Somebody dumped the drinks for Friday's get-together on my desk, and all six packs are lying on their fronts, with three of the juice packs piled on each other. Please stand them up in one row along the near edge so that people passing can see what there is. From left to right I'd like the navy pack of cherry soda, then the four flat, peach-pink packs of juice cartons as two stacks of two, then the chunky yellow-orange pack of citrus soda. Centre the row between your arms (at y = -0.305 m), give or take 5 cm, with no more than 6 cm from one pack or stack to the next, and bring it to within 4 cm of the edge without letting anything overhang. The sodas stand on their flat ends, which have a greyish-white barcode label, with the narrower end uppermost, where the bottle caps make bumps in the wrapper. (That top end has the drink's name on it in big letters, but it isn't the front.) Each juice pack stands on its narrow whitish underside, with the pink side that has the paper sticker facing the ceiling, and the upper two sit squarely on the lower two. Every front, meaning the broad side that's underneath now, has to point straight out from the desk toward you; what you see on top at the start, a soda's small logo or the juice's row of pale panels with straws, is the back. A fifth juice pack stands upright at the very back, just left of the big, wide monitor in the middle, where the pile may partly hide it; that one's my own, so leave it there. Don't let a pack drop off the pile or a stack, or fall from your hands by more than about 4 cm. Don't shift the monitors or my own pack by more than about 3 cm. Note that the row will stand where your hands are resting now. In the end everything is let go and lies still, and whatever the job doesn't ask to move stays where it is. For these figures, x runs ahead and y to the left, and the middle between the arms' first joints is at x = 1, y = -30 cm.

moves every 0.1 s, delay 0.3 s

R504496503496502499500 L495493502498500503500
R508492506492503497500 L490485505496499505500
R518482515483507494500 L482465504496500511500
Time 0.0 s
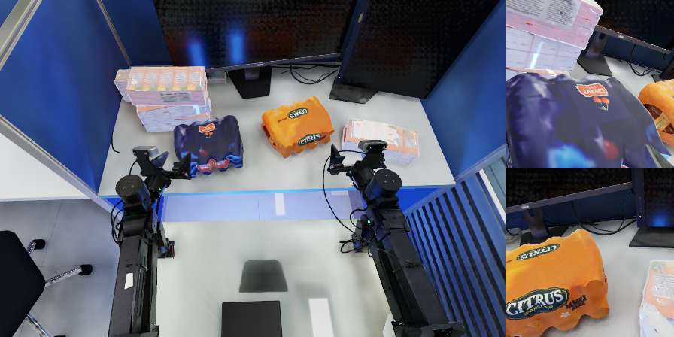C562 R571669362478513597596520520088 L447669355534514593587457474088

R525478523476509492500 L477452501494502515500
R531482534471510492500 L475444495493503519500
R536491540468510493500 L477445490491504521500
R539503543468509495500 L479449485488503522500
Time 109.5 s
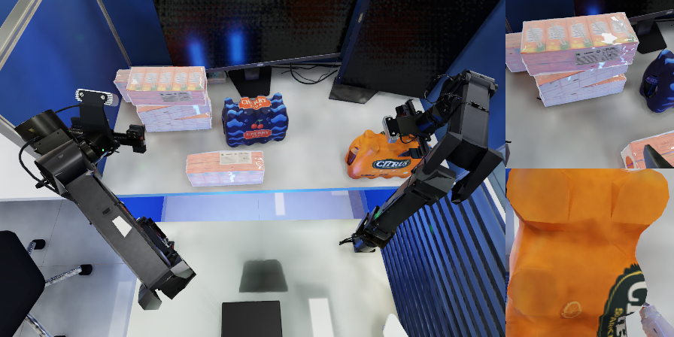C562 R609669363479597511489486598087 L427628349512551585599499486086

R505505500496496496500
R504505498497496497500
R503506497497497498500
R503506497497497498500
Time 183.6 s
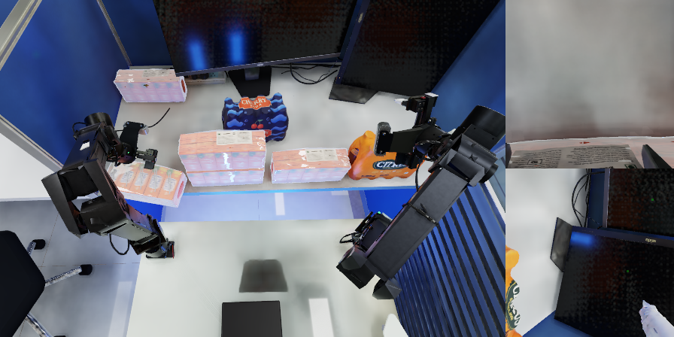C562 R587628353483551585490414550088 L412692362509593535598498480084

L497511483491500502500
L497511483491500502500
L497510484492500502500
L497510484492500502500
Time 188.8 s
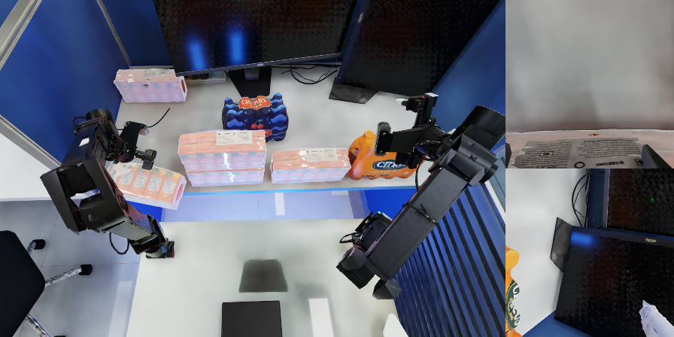C562 R587628353483551585490414550088 L410691360504596527598502479084

L520464464510488480500
L518473457510483475500
L515481457510479472500
L510489468511476470500
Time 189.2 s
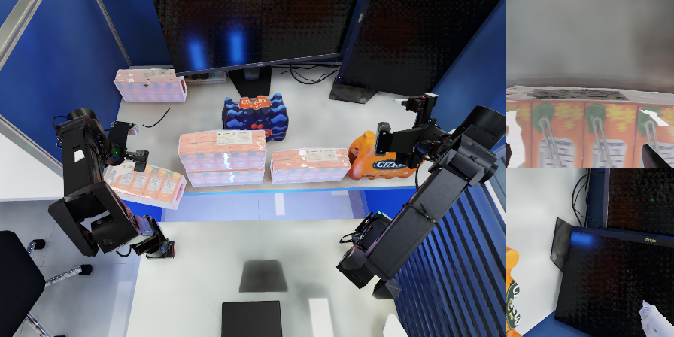C562 R587628353483551585490414550088 L411679349507596529599497488084

L505494480513475469500
L499499492516475469500
L494502500519475471500
L491505507521474472500
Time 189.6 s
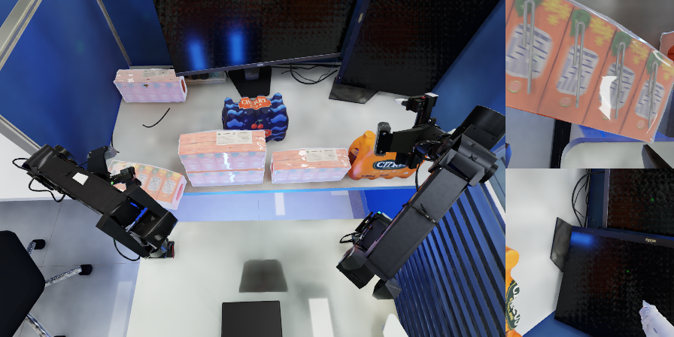C562 R587628353483551585490414550088 L413676328526590535591465521084

L489507510522473474500
L487508513523471475500
L486510514523470477500
L483513515521470481500
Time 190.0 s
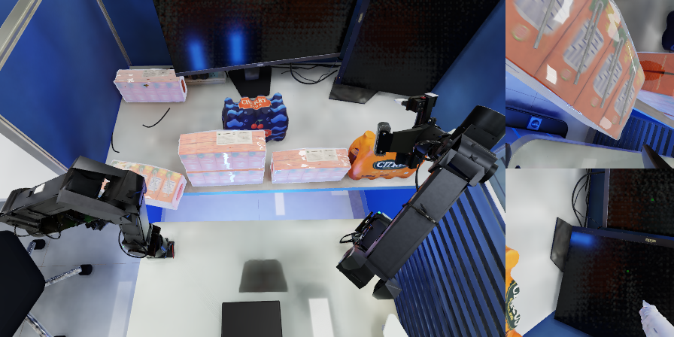C562 R587628353483551585490414550088 L414680322547568557558428538084

L481516514519470484500
L480520512514475490500
L480523510510480496500
L480520507505486502500
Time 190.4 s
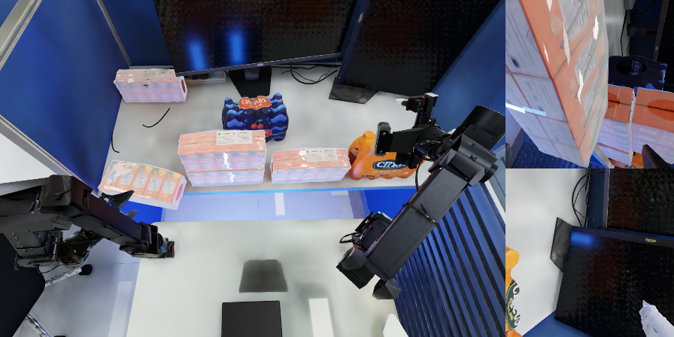C562 R587628353483551585490414550088 L415686324545533583515406530084

L482515506502489504500
L483508505501490504500
L483503505501491503500
L483500505501491503500
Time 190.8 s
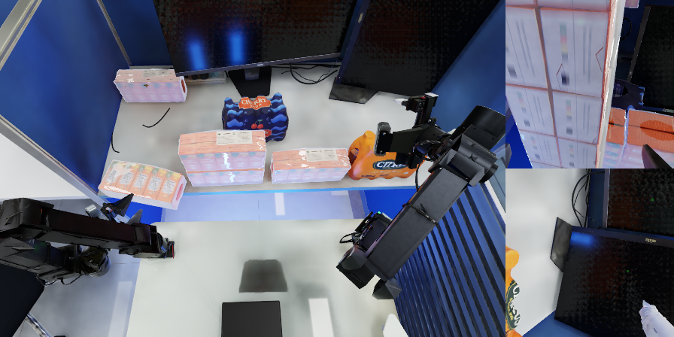C562 R587628353483551585490414550088 L414693325536521591502402521084

L484500506501491503500
L485500506501491503500
L484500506501491503500
L487500504501492502500
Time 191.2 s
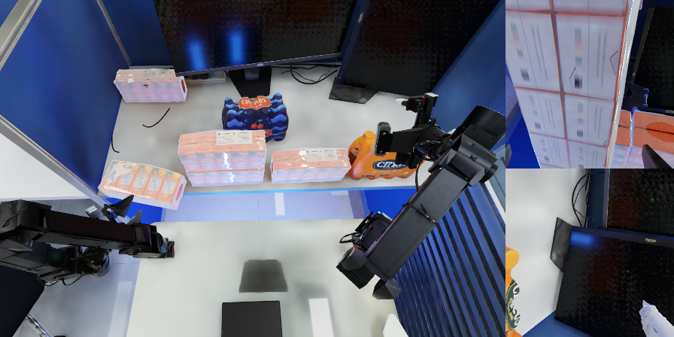C562 R587628353483551585490414550088 L413694325536521591503402522084

L491500503501494501500
L494500502501497500500
L497500501
hold
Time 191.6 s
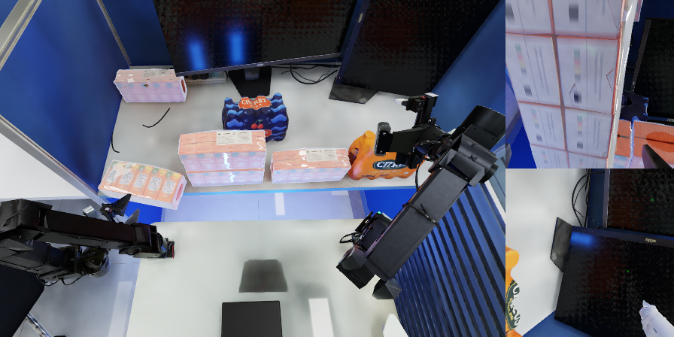C562 R587628353483551585490414550088 L411694326530521593504402521084

hold
hold
L500501501
L501502501
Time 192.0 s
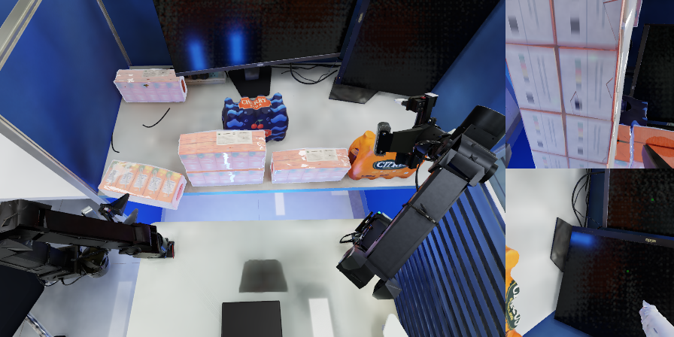C562 R587628353483551585490414550088 L410694326528521594504402521084

L504504505503500500500
L506506509505500499500
L506506514507500500500
L505505517507500501500
L505503517508499501500
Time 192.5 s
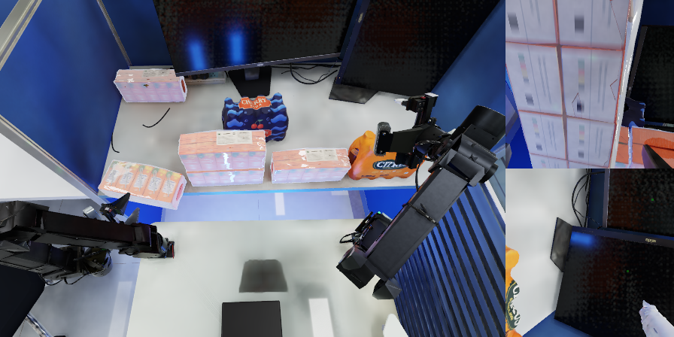C562 R587628353483551585490414550088 L411695327528518594502402518084

L504501516508499501500
L503500512506500501500
L502499508504500501500
L501499504
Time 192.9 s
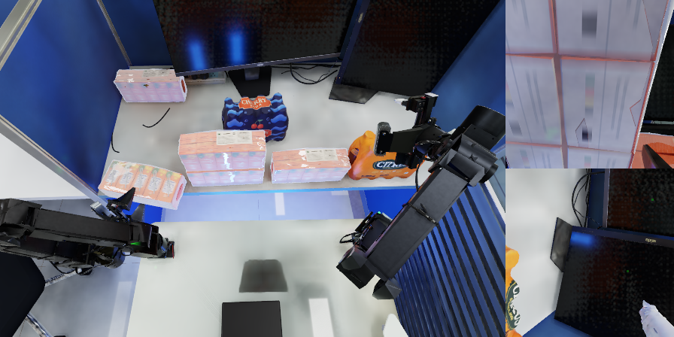C562 R587628353483551585490414550088 L413697334528508596500400509084

hold
L501499500501500500465
L502499500501501500465
L501499500500501500479
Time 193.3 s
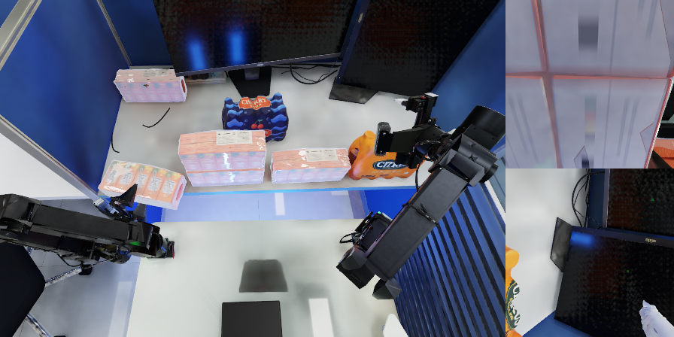C562 R587628353483551585490414550088 L413697336528504596500400504084

L501498500500501499482
L502498500500501499482
L502498500500500499481
hold
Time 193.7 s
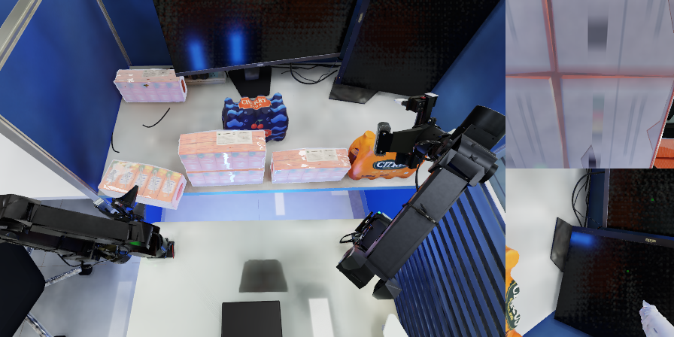C562 R587628353483551585490414550088 L413697336528504596501400504069

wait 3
R488493501500493502500 L501491500501501497490
R477486502499486504500 L502483500501501495490
R455474498500474507500 L502470500500501493490
R439467494501465510500 L502460500500501489490
R431462483503460512500 L500459500498502489490
R432460475504459513500 L497463500497503493490
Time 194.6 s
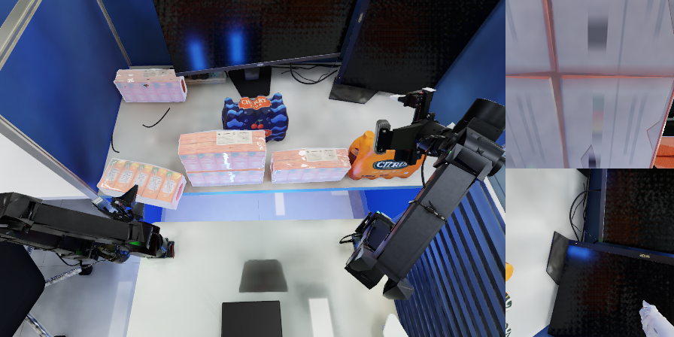C562 R581624354471551581486414549088 L413695337528505596506400504069

R435457465505459513500 L493469501495504501490
R440454460505460513500 L491472502493505504490
R449452453505461512500 L490473503491505507490
R455450449504461512500 L490471504490504507490
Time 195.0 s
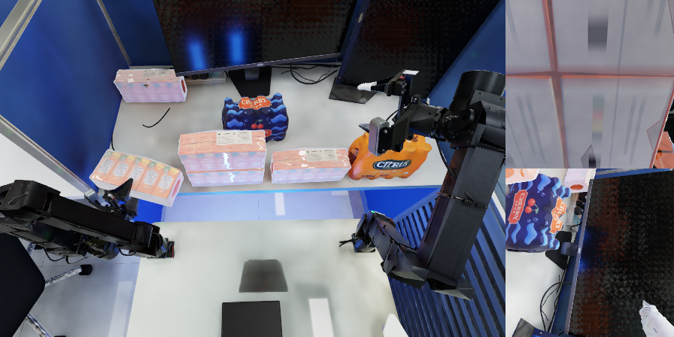C562 R556609347428541556476409535088 L413684336532509594511401506069

R464452442504462510500 L491468506489501507490
R472453439504463509500 L490464509490499507490
R478462442502469507500 L490460512492495508490
R482471448502475505500 L491457514494493509490
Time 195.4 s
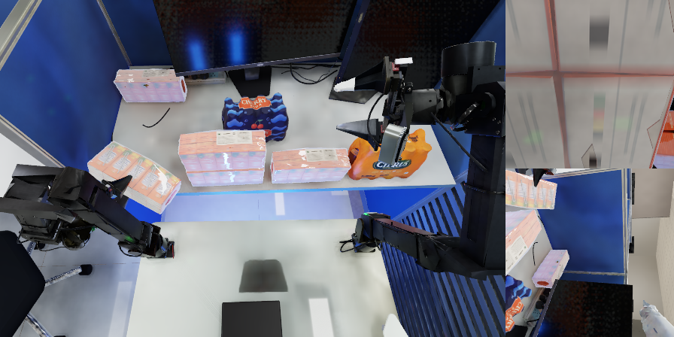C562 R537590328404526513476404513088 L413679335543532584536408517069

R485483469502488503500 L492451517495490511490
R486492487500497501500 L492446520496488513490
R490497500 L491435526501483514490
R495499504 L490427531505480516490
